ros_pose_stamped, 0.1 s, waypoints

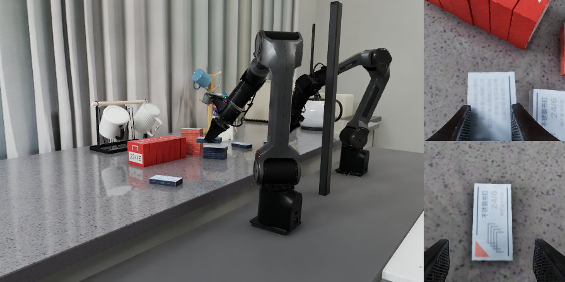R 254 -232 59, 56 -23 -80, -36 -93 1, 59. L 316 133 83, 54 28 -80, 44 -90 -1, 32. Camera -344 999 261, 59 -79 -17, -80 -60 1
right_pose: {position: {x: 0.2545, y: -0.2323, z: 0.0590}, orientation: {x: 0.933, y: -0.174, z: 0.310, w: 0.064}}
right_gripper: {position: 0.0590}
left_pose: {position: {x: 0.3157, y: 0.1329, z: 0.0825}, orientation: {x: -0.924, y: -0.212, z: -0.309, w: 0.079}}
left_gripper: {position: 0.0315}

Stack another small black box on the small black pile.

right_pose: {position: {x: 0.2543, y: -0.2323, z: 0.0592}, orientation: {x: 0.933, y: -0.172, z: 0.309, w: 0.065}}
right_gripper: {position: 0.0597}
left_pose: {position: {x: 0.3072, y: 0.0630, z: 0.0753}, orientation: {x: -0.934, y: -0.159, z: -0.312, w: 0.062}}
left_gripper: {position: 0.0252}
